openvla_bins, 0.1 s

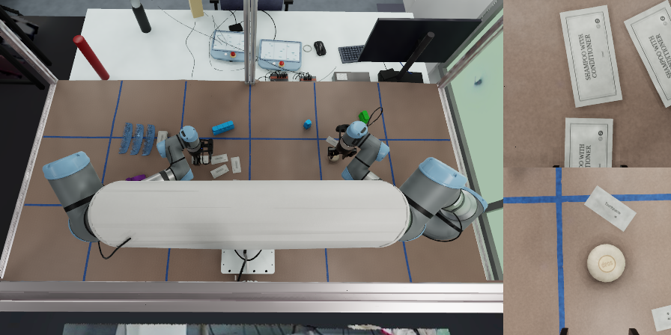R 444 -54 1545, -1 35 94, 100 4 0, 58. L -293 -50 1660, -1 35 94, 4 94 -35, 58. Camera 1564, 1 -35 -94

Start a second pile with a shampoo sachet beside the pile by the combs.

128 128 128 128 128 128 168 128 128 128 128 128 128 167
